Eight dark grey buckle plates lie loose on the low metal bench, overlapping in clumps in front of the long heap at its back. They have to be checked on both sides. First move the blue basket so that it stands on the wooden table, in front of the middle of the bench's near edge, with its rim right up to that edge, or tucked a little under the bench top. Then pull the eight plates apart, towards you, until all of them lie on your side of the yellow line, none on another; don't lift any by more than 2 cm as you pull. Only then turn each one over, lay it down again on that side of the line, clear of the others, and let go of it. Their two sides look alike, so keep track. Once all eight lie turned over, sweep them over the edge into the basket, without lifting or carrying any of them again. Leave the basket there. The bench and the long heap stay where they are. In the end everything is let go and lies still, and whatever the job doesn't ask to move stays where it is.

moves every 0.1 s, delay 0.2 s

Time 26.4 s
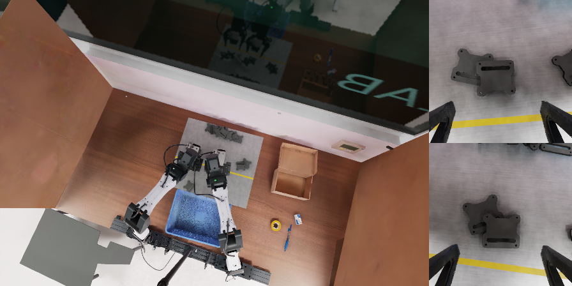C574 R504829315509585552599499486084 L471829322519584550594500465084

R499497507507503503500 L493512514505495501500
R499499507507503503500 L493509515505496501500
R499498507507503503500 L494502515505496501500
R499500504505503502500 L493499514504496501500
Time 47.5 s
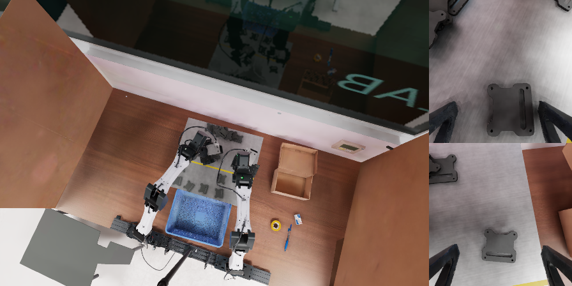C574 R542824316526584547589499454085 L500834328558581510518500402080

R503504501504505499500 L500503489498500502500
R502502501504503499500 L500503489498500502500
R501500501504503499500 L500503489497500502500
R501502502505502499500 L500503489498500502500
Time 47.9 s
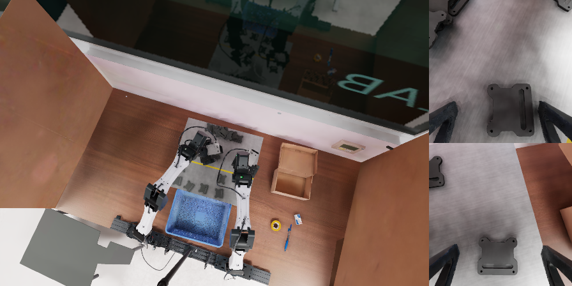C574 R542830316528584546587499451085 L500834327558581511518500402080

R501504503505502499500 L501502490
R501502501504502500500 L501502492
R501499500503502500500 L501502496
R501499498 L500502498
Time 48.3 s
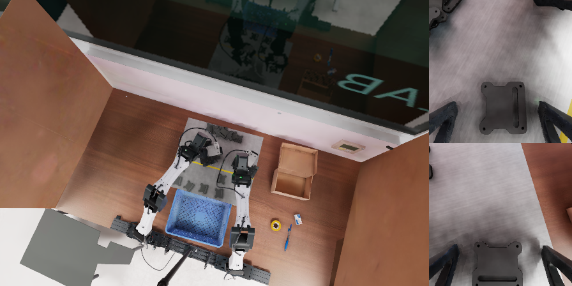C574 R542834317528583549587500450085 L500834325557581510518499402080

R500499498
R500499497
R500499497
R500499497
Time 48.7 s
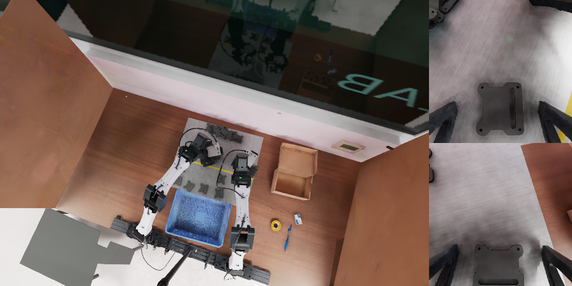C574 R542834317529582549587500450085 L500834325557581510518499402080

R500499497
R500499497
R500499497
R500499497 L500501500498500500492
R500499497 L500501500497500500492
R500499497 L500500502498500500460
R500499497 L500500504499500499460
